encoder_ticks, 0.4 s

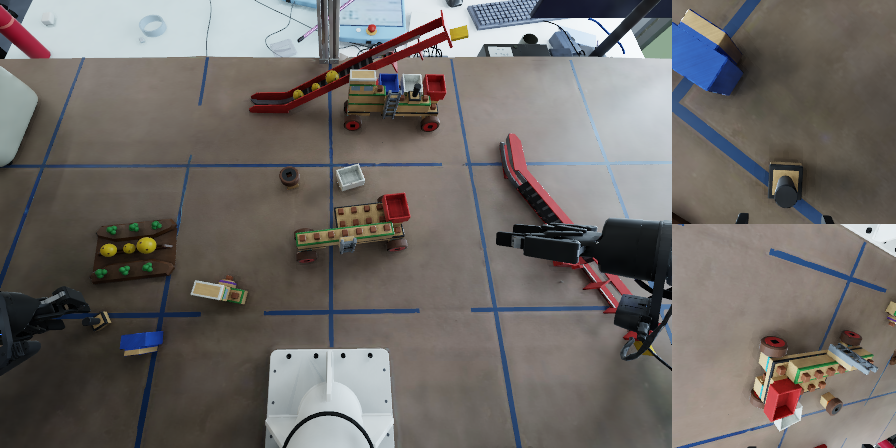R joints 24 -111 127 -19 94 -112, 308 -300 258, 35 63 -69, -32 77 55, 72. L joints -20 -59 -119 -136 -103 -292, 202 538 78, 0 0 -100, -57 82 0, 52. Camera 184 -5 699, 32 -2 -95, -3 -100 1
2326,784,3492,1832,3114,777,72,1820,1375,694,498,876,-1273,52

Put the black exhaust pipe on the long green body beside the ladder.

2326,784,3492,1833,3114,777,71,1858,1350,733,479,903,-1300,52
